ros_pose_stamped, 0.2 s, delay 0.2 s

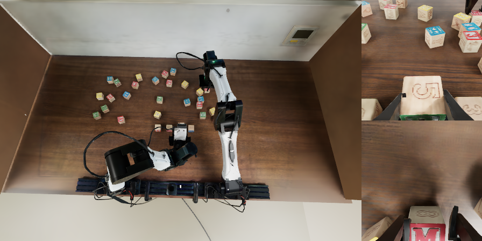R 550 -167 36, 20 1 -98, 9 -100 1, 39. L 287 -29 61, 94 -1 -34, 1 -100 4, 30. Camera -9 -43 933, 36 2 -93, 4 -100 0
right_pose: {position: {x: 0.5498, y: -0.1670, z: 0.0356}, orientation: {x: -0.994, y: -0.047, z: -0.102, w: 0.002}}
right_gripper: {position: 0.0389}
left_pose: {position: {x: 0.2872, y: -0.0293, z: 0.0614}, orientation: {x: 0.819, y: 0.016, z: 0.574, w: 0.016}}
left_gripper: {position: 0.0303}

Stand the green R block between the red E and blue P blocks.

right_pose: {position: {x: 0.5492, y: -0.1675, z: 0.0290}, orientation: {x: -0.994, y: -0.046, z: -0.098, w: 0.000}}
right_gripper: {position: 0.0381}
left_pose: {position: {x: 0.2901, y: -0.0234, z: 0.0355}, orientation: {x: 0.823, y: 0.004, z: 0.568, w: -0.011}}
left_gripper: {position: 0.0191}
